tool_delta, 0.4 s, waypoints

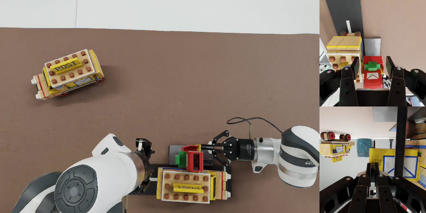R 182 762 -31, -97 25 5, -5 1 -100, 9. L -12 642 -68, 30 95 2, 4 -3 100, 52. Camera 878, 2 99 15, 100 -2 0

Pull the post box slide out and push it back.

R500500500500500500491 L445501538502496498499
